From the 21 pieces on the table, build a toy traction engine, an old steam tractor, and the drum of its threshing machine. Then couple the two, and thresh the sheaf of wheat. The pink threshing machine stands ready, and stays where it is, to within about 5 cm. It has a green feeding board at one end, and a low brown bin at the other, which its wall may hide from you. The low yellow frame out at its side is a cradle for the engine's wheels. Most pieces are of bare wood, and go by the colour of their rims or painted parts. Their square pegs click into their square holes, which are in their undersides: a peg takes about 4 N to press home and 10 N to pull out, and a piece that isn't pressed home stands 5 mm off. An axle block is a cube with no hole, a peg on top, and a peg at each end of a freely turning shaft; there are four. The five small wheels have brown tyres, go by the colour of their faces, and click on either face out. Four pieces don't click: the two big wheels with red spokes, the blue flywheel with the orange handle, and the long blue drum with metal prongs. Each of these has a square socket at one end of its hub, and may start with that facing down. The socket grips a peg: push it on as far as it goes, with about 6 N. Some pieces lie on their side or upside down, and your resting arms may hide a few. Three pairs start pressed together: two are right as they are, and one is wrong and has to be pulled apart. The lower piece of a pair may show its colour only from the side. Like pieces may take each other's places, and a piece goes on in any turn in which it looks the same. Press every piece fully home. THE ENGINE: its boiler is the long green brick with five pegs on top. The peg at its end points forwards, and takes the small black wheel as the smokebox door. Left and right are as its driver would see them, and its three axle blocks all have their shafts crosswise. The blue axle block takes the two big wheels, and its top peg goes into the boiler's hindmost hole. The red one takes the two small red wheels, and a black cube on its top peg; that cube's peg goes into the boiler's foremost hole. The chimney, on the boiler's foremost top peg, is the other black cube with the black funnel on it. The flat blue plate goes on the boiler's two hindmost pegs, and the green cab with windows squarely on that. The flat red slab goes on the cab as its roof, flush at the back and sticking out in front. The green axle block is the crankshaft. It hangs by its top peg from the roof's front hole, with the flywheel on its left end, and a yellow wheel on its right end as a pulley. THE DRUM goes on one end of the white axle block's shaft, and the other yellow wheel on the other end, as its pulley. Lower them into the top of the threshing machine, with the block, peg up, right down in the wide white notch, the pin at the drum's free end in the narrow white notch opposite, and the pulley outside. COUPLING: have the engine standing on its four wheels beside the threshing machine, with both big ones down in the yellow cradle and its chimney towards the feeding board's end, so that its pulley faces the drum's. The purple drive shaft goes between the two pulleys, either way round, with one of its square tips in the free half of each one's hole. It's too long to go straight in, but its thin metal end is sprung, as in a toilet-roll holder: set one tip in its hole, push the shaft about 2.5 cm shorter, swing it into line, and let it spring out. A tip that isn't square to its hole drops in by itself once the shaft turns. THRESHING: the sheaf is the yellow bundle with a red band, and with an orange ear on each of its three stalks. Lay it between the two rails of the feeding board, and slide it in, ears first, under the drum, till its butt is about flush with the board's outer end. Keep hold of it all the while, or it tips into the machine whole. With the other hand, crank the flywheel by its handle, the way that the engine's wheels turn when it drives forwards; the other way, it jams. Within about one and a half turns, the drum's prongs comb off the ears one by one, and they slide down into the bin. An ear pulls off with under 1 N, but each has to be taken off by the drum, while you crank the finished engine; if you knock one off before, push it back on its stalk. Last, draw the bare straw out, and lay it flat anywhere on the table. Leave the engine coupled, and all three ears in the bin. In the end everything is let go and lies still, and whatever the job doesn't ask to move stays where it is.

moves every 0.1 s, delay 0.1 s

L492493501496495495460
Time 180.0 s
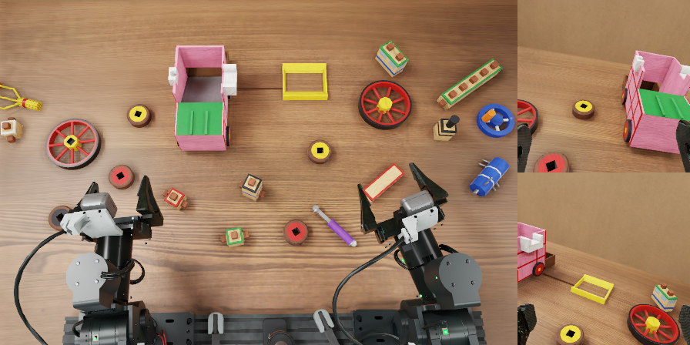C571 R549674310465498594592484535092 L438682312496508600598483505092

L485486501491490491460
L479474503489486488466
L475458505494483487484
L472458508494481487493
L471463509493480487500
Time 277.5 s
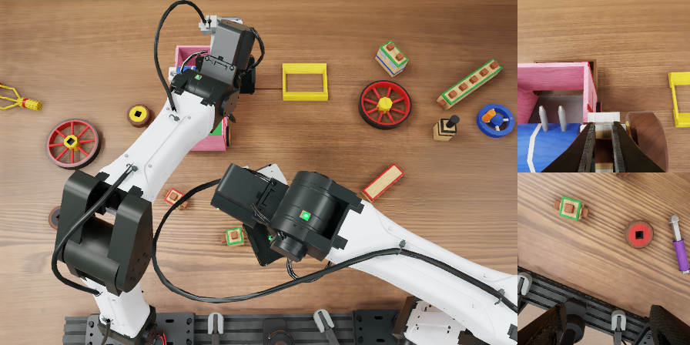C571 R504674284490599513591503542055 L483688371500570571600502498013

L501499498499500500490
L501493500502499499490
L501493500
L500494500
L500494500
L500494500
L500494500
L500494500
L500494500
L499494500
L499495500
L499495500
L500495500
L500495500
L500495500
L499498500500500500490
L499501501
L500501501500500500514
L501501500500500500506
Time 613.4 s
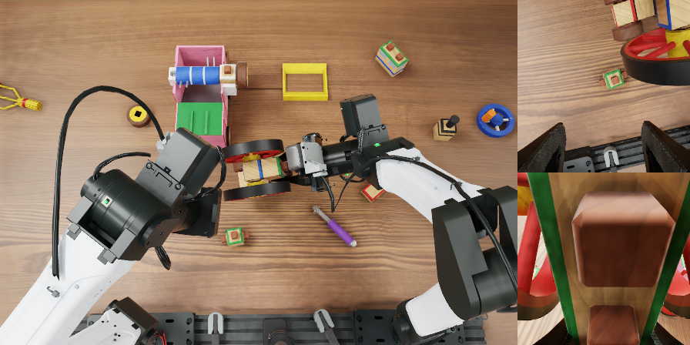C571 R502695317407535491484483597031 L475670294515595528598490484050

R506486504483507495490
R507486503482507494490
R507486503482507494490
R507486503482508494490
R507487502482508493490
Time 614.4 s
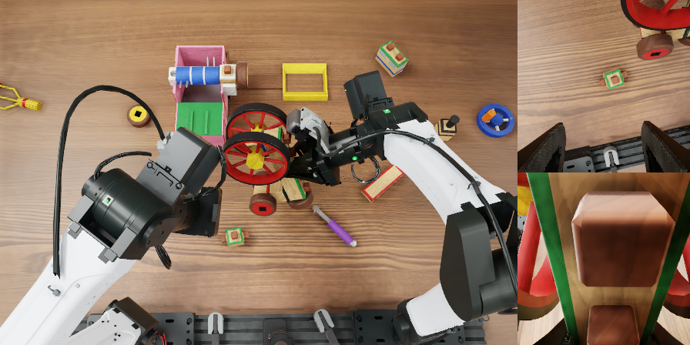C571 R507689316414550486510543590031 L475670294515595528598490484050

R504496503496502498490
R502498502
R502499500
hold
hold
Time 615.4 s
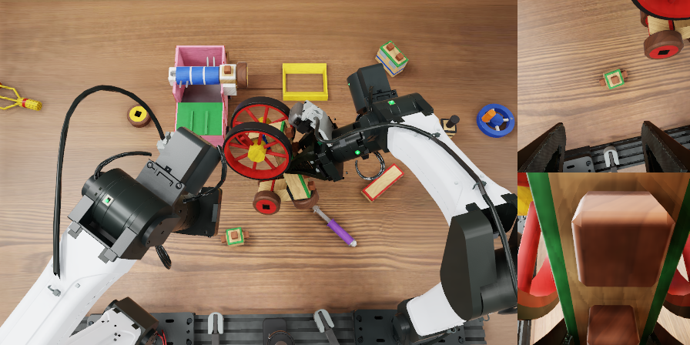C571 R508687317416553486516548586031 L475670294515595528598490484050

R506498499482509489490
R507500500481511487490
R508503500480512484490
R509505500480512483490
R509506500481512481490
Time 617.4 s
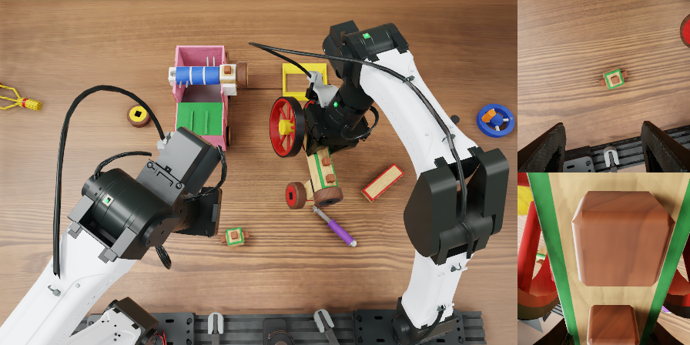C571 R523691324468591473593536511031 L475670294515595528598490484050

R521527521504512469490
R520526519505510472490
R518523517506508475490
R515516514507506480490
R513515509505503484490
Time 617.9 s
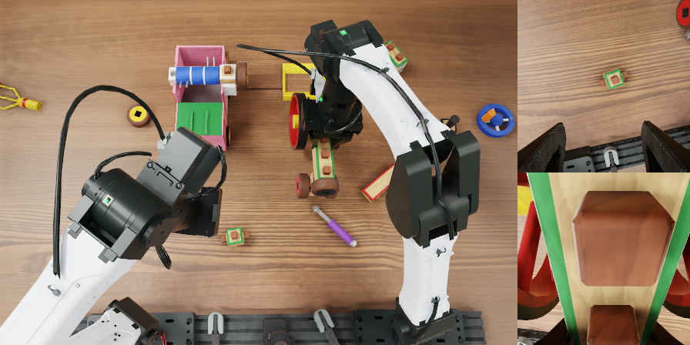C571 R526700331488597477599512499031 L475670294515595528598490484050

R511514505504502487490
R511516502503501489490
R510517500502500489490
R512519495500499489490
R512518494499499489490
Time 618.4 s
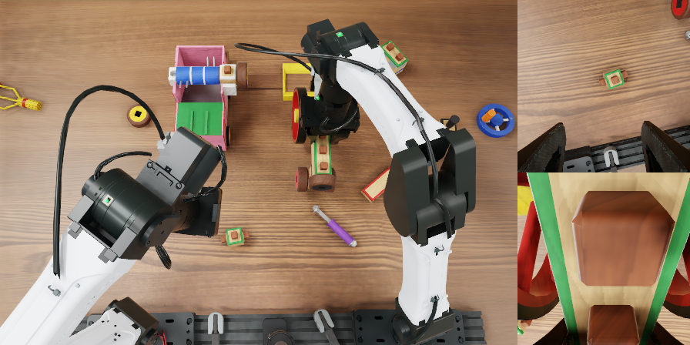C571 R526703334490598482600509497031 L475670294515595528598490484050

R512517494499499489490
R511516494499499489490
R511517494499499489490
R512517494499499489490
R512516494499499489490
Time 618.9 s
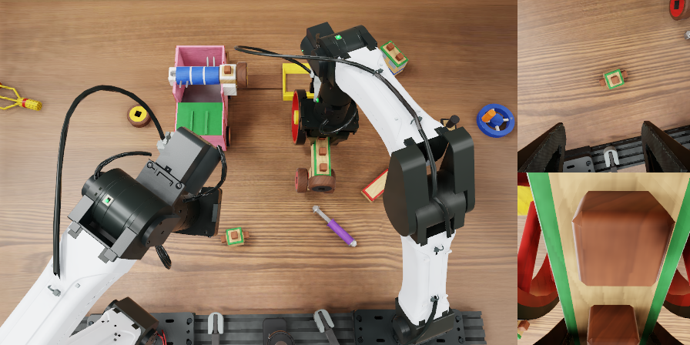C571 R526704334491598481600509497031 L475670294515595528598490484050

R512514494499499489490
R512513494499499489490
R512513494500499489490
R512513494500499489490
R511509496500500490490
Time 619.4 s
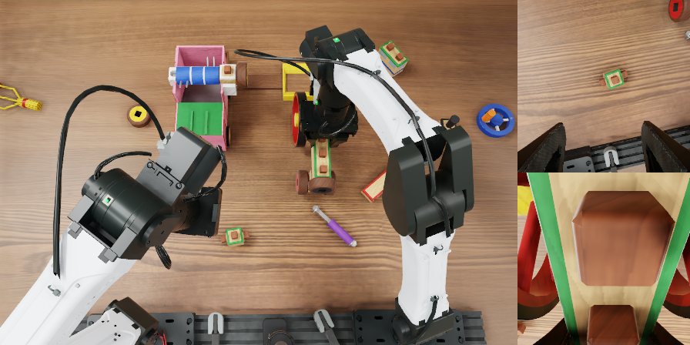C571 R527706333493598480600507497031 L475670294515595528598490484050

R509505499501500493490
R508504500501500494490
R506503500500500496490
R505502499
R505502499
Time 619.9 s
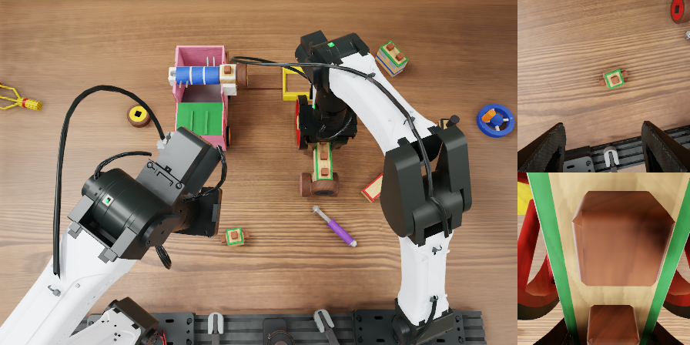C571 R528708333498598482600502498031 L475670294515595528598490484050

R504502499
R504502499
R504502499
R504502499
R504501500
R504502499
R503501500
R502501500
R502501500
R502501500
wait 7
R501501500500500499519
R501501500500500499519
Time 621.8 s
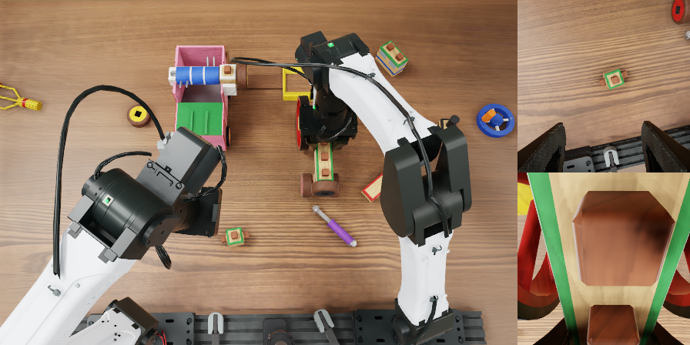C571 R529708333499598481600500498032 L475670294515595528598490484050

R501501500500500500516
R493498501500501505500
R491497500500501505500
R491497500500501505500
R492496500502501505500
R492495500505501505500
R493495499507500505500
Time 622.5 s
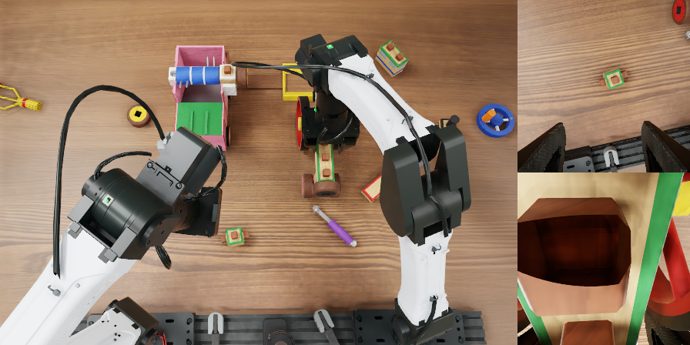C571 R531710333504598481600496499049 L475670294515595528598490484050

R494490500510501505500
R494488500510501504500
R494487500510501503500
R493486500511500503500
R494485500512500503500
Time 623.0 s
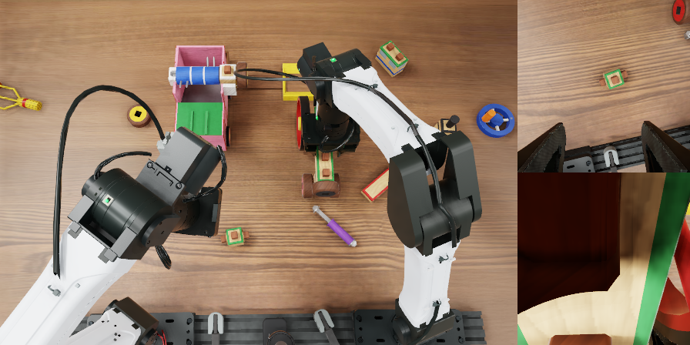C571 R531712332501599489600498498049 L475670294515595528598490484050

R494484501513500503500
R495484501513500502500
R495484501513500502500
R495485501513500502500
R496485501513501502500
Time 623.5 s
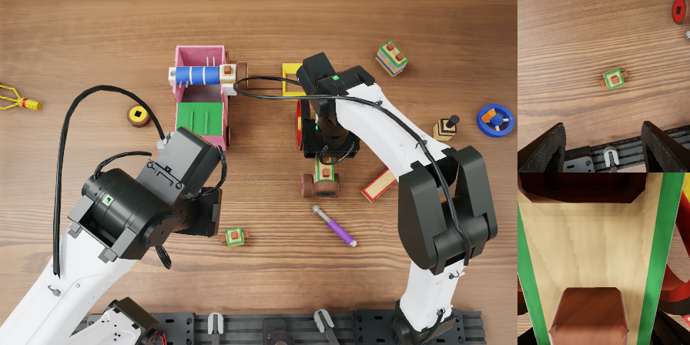C571 R530712331500600500600500499049 L475670294515595528598490484050

R496484501512501502500
R496484501512501502500
R495485502513500502500
R496485501513500502500
R496485501513500502500
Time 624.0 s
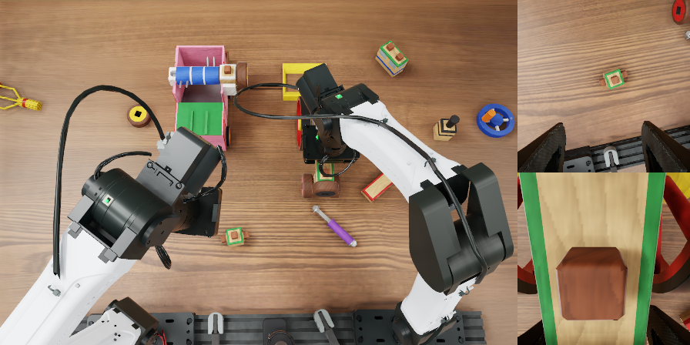C571 R530711331500599512600500499049 L475670294515595528598490484050

R496485501513501502500
R496485501513501503500
R496485502510501502500
R497485502507501502500
R496486504506500502500
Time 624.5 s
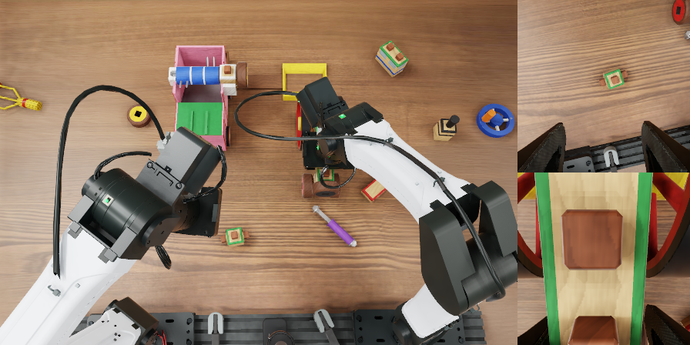C571 R530711330500597522600500499049 L475670294515595528598490484050

R495487503506500503500
R495486504506500503500
R496488502504500502500
R497493502
R498498501
